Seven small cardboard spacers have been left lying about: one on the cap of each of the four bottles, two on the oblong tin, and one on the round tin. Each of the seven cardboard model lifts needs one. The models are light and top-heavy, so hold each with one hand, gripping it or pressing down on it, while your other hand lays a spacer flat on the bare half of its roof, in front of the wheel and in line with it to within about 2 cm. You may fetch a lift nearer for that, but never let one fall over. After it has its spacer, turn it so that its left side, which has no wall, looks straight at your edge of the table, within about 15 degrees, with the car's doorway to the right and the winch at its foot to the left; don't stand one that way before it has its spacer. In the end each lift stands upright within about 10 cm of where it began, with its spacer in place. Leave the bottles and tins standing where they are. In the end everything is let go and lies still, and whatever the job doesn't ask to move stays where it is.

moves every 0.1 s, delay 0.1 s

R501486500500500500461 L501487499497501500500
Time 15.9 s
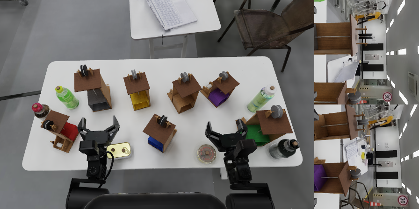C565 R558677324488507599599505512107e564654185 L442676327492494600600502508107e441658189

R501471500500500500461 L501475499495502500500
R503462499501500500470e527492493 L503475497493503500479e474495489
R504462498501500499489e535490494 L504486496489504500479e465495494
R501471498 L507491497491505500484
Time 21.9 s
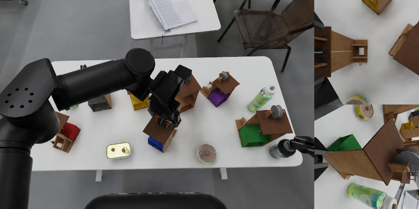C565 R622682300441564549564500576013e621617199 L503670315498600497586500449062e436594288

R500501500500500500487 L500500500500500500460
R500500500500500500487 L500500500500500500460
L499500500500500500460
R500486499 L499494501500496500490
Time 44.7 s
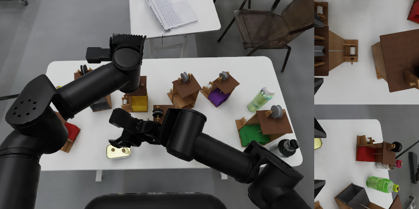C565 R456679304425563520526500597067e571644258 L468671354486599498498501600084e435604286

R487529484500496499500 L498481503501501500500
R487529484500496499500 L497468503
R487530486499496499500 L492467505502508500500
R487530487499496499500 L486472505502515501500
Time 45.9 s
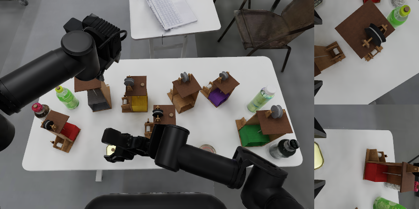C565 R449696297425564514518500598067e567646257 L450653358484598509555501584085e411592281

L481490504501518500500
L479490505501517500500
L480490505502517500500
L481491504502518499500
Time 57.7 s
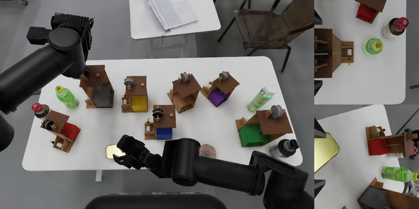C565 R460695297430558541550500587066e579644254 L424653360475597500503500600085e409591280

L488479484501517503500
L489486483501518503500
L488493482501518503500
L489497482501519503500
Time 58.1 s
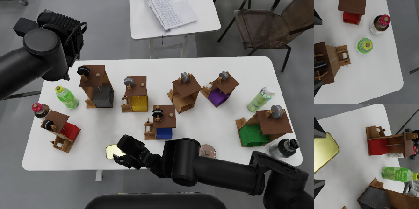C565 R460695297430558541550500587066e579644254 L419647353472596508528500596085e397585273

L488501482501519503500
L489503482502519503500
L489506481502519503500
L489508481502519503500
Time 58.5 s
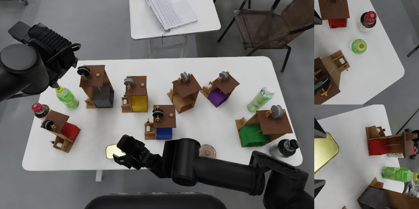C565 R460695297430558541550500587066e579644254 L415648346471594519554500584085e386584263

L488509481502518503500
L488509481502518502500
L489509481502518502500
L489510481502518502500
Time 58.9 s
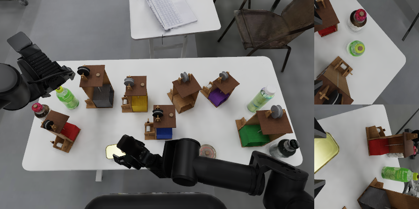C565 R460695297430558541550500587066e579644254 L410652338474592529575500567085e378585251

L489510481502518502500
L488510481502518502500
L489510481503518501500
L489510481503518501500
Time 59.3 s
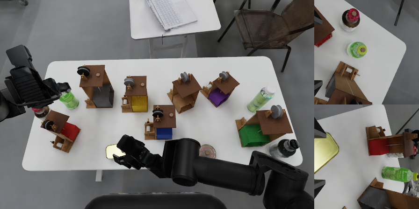C565 R460695297430558541550500587066e579644254 L406656331481590540590500543085e372586240

L489510480503518501500
L489509480503518501500
L489510480502518501500
L489510481502518500500
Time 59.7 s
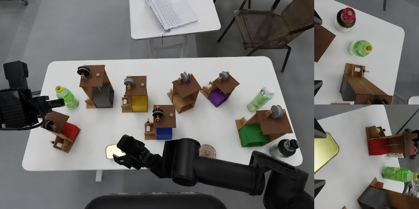C565 R460695297430558541550500587066e579644254 L402660323492588548599500516085e369588227

L489509481503518500500
L489509481503517500500
L490509481503517500500
L491509483503515499500
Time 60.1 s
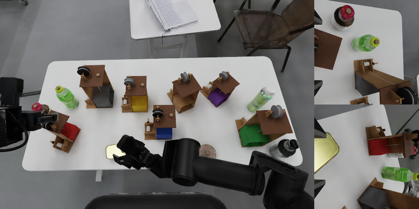C565 R460695297430558541550500587066e579644254 L398664316505585553599500489085e367589216

L494507487501510499500
L496509489500507500500
L497509492501506500500
L497509492500505499500
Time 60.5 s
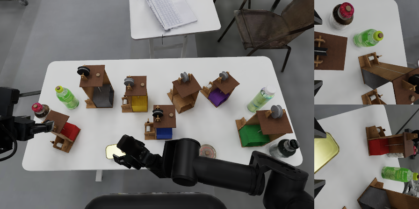C565 R460695297430558541550500587066e579644254 L396667312513583554597500477085e367590210

L498507493500505499500
L498507494500504500500
L498507494500504500500
L499507494500504500500
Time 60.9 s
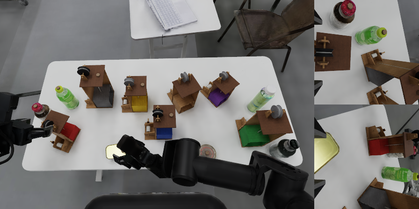C565 R460695297430558541550500587066e579644254 L395669310517583553595500470085e367590208

L498505495500502500500
L500503497
L501501498
L501501499
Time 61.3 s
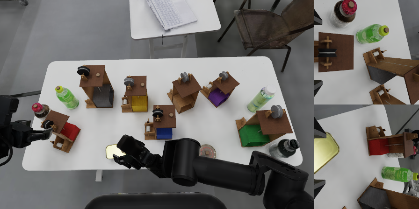C565 R460695297430558541550500587066e579644254 L394671309518583553595500468085e367591207

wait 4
R500504500500500500460 L501505502
R499509500500500500460 L502509505
R499512499500500499468 L502511505
R498512498500500500487 L501510505
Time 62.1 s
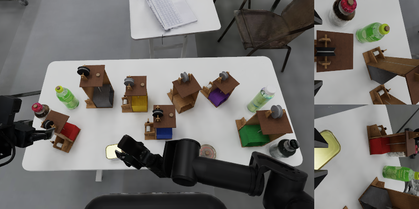C565 R460698297430559541550499586028e579644254 L395673311518583553595500468085e367591209

R498507499 L500506503
R499507498 L501505503
R498506499 L501506504
R499506499 L501506503
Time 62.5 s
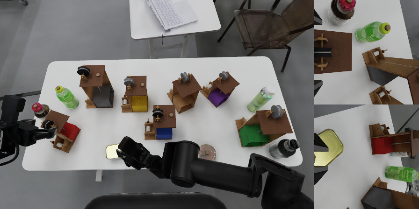C565 R460701297430558541551500586024e578645253 L396676312518583553595500468085e367591211

R499505499 L500505503
R499505499 L501505503
R499505498 L501505503
R499503499 L501505502
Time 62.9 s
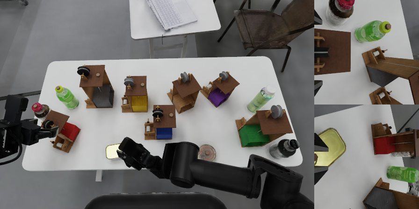C565 R460703297430558541551500586024e577646253 L396678313518583553595500468085e367591213

R499501499499500500475 L500502502500500500460
R499500499500500500475 L500500501500500500460
R499500499500500500487 L500500500500500500460
R499500499500500500487 L500500500500500500460
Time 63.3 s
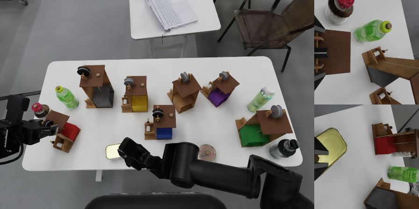C565 R460704297430558541551500586013e577646253 L396678314518583553595500468062e367591214

R499500499500500500487 L500500501500500500460
L500500501500500500460
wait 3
L507493500500504500490
L515487500500508500490
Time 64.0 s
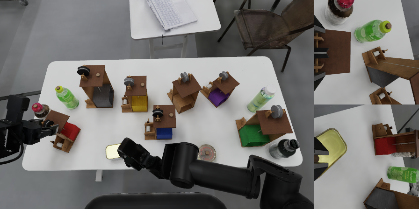C565 R460704297430558541551500586013e577646253 L397678313519583552594500466062e367591215

R499486501500499500490 L525489502501513500490
R499473502 L531494503501516500490
R497463510501496500490 L533498502500516500490
R496463514501494500490 L531499501500516500490
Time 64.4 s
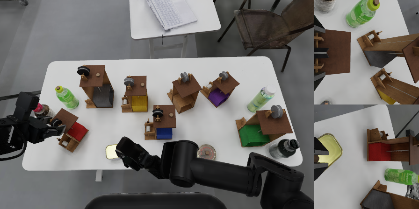C565 R458696296429560538547501588013e578644256 L408675314529583547585500448062e367590218

R497471514502496501490 L522499501500512500490
R496472514501495500490 L522499501501511500490
R495470514500493499490 L525499501501513500490
R494466518502495501490e497488515 L524500500500512500490
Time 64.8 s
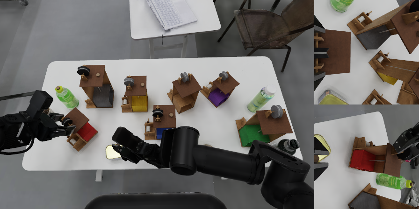C565 R456685301426560531540501592013e577638262 L418675315538583541574500433062e368590223

R492468517502493501490e495488515 L524500500500512500490
R491469517501490501490 L528500500500514500490
R492471519501493501490 L524500500500512500490
R491480523501491500490 L521502500500510500490
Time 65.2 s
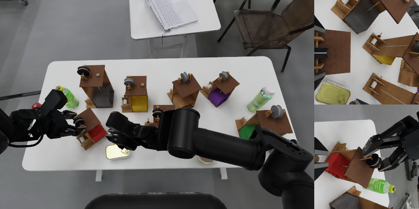C565 R453673306422559523529501596013e574632269 L428675315545583534560500420062e369590230

R487485525501486500490 L520504500500511500490
R485492532502485500490 L514508500500507500490
R485499530502486500490 L504510501
R491502520501491499490 L500508500
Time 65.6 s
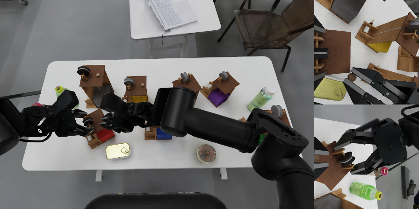C565 R447670316419558505507501600013e568625276 L434678315548583529553500415062e370590234

R493506513501495499490 L500503500
R491508510501495500490
R492510508500496500490
R494507507
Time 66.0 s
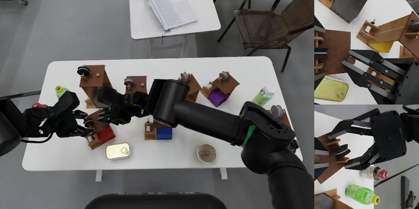C565 R443674320419559499499500600013e561623279 L434678315548583529553500415062e370591235

R495506504500499500490
R495505502
R496505501
R496505501
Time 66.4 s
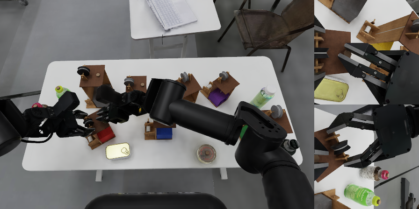C565 R441676321419559499499500600013e558623279 L434678315548583529553500415062e370591235

R496505500
R496505500
R497503500500499500514
R499501500500499500511
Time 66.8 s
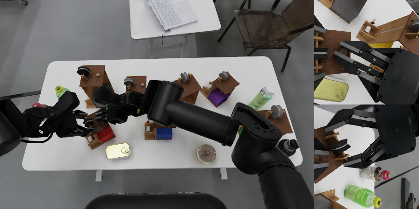C565 R440678321419559498498500600014e556624279 L434678315548583529553500415062e370591235

R500499501500500500509
hold
hold
hold
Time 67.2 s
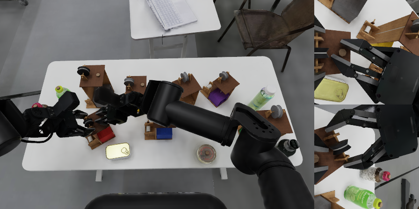C565 R440678321419559498498500600023e557623279 L434678315548583529553500415062e370591235

R509488501
R518477501
R524473508501503498540 L494493499500504500490
R524475510501506497540 L488487498500508500490
R524475511501508496540 L478489501501511499490
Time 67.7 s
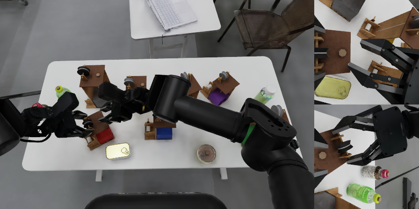C565 R448669322421561501502501600054e564620280 L432677314549583525547499412062e370590234

R526477513500509495531 L473494501501514499490
R528478515500510494519 L468499499500515500490
R529481516500511493509 L468499500500516500490
R530485517500512493500 L467500500500516500490
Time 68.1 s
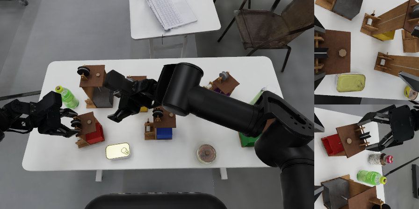C565 R459662327428568511517501599083e570615281 L420675313555583514524500403062e370591232

R531488517499512493500 L467501499500516501490
R532492517498513493500 L473504499500513501490
R532494518498513493500 L479506500500510500490
R532496517498513493500 L489509499499506500490
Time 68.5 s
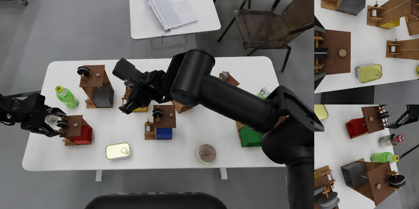C565 R471659333439576522534501594084e573612282 L409676312556583502503501400062e370591234

R533496518498513493500 L495510500
R533496517497513494500 L500506500500500500524
R533496517496513494500 L500501500500500500524
R533497517496513494500 L500500500500500499521
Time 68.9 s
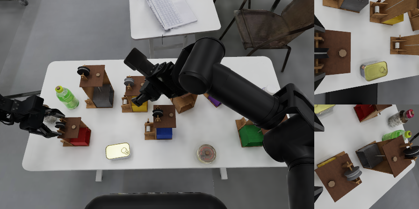C565 R485658340453583529552500586084e573611282 L408678312556583501502500400079e371592236

R531497517496513494500 L500500500500500499507
R530496516495513495500 L500485500
R530495516494513495500e500481506 L501470501
R531496517494514495500e502477507 L500463509502493497483
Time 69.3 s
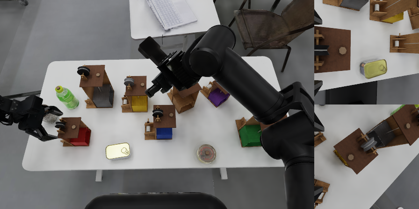C565 R496657346465589529566502575084e572608283 L407674311556583500502499400085e370591234

R537496521496514493500 L499465513502487495483
R536497518495514494500 L497476514502484493488
R533497516494513495500 L497484515502483492500
R531499516494513496500e495477506 L496492514502483493500
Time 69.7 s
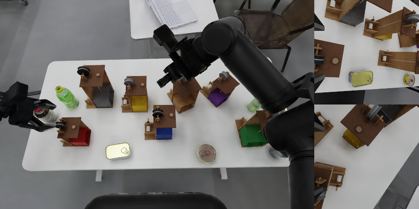C565 R511657353479594528580500560084e571601286 L406664317561578515524499403069e369590229

R531500516494513496500e495475506 L496493515503483493500
R534509516495512494500 L496495515502483493500
R528517514495511496500 L496498515502482493500
R513513506496506498500 L496500515503483494500
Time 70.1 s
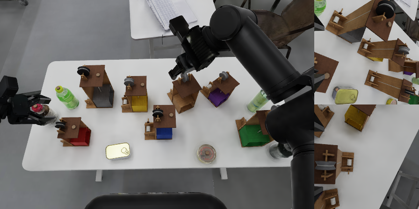C565 R523660359488597522589500546084e568595287 L404662324562570535549500413069e368590225

R504503502 L495501515504483494500
Re504490500 L495501516504483494500
Re506489500 L495503516504483494500
R508500502 L495504519505483494500
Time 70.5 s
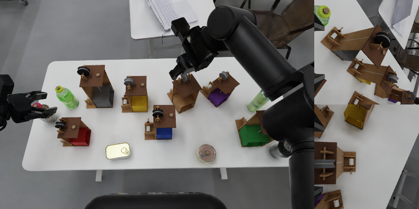C565 R523661360489597521590501544084e566593288 L402662332555562556570501429069e368591224

R505500501 L494506519505483494500
L494508522505483495500
L492509525505483496500
Re505490500 L493510525504486497500
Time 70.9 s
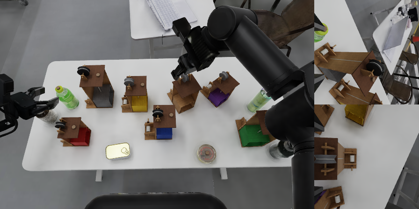C565 R524662360490597521590500544084e567592288 L398664342542553574587501450069e369592227

Re505489500 L493509522503489498500
R505499502 L494507519503492498500e504511511
L497505510502496499500e502509505
L497505507500497499500
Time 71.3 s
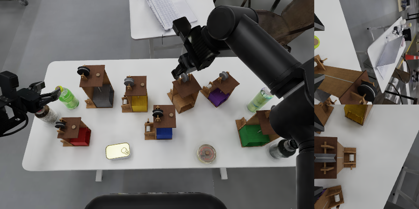C565 R524661360490597522590499544084e568590288 L396667349534549580592500461069e370595232

L497503510500498499500
L497501512501498499500
L497502509
Re503492500 L497501508501498500500
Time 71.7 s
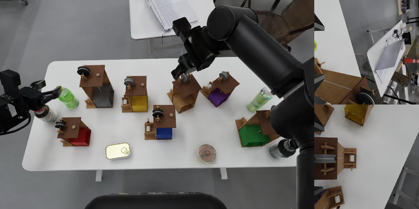C565 R524661360490597521590500544084e568589288 L395669353532549581593500463069e371596235

Re503491500 L498501508
R504499501 L498501508501498499500
L497501508
L498500504
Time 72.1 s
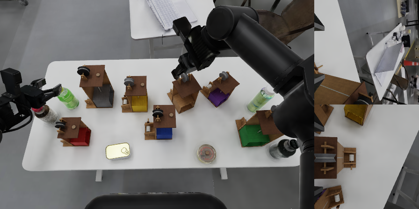C565 R524661360490597522590499544084e568587288 L394670356530548582594500465069e372597237

L500498502
L500498501
L500498501
L500498501
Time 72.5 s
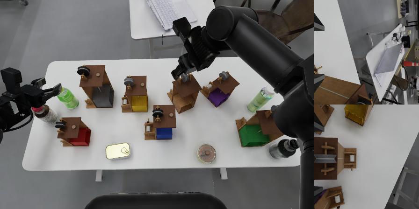C565 R524661360490597521590500544084e568587288 L394670356530548582594500465069e372597238

L500498501
hold
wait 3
R499505502 L500505502501500500460
R499509503 L501509503501500500460
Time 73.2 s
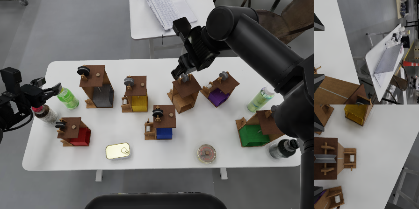C565 R524662360489597522590500544084e568587288 L394669357530546583594500466057e372598238

R498512502 L501513502499500500467
R497513501 L500514501499500500486
R498509500 L500509500500500500495
R498507500 L500509499
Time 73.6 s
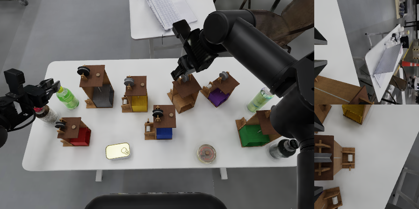C565 R524665361490597522590500544084e566589288 L394673357531546583594500465025e374600240

R498508501 L499508500
R498507501 L500508499
R498507500 L500507499
R498507501 L499508499
